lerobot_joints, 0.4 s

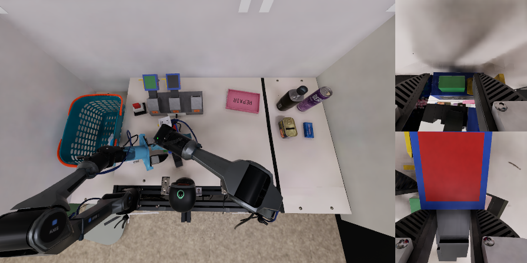R joints 58 118 -97 -4 66 43, 238 84 61, 12 7 -99, 32 -95 -3, 36. L joints 4 83 -22 -68 45 -48, 214 146 24, 22 -64 -74, 94 33 0, 49. Camera 111 -27 698, 28 1 -96, 1 -100 -1
{"right_j1.pos": 58.3, "right_j2.pos": 118.3, "right_j3.pos": -96.6, "right_j4.pos": -3.7, "right_j5.pos": 66.2, "right_j6.pos": 43.1, "right_grip.pos": 37, "left_j1.pos": 4.2, "left_j2.pos": 83.4, "left_j3.pos": -21.8, "left_j4.pos": -67.8, "left_j5.pos": 45.1, "left_j6.pos": -48.2, "left_grip.pos": 51}

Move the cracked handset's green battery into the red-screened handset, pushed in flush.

{"right_j1.pos": 56.7, "right_j2.pos": 121.5, "right_j3.pos": -98.0, "right_j4.pos": -0.7, "right_j5.pos": 67.2, "right_j6.pos": 40.4, "right_grip.pos": 0, "left_j1.pos": 3.5, "left_j2.pos": 83.7, "left_j3.pos": -22.0, "left_j4.pos": -67.7, "left_j5.pos": 44.0, "left_j6.pos": -47.9, "left_grip.pos": 8}
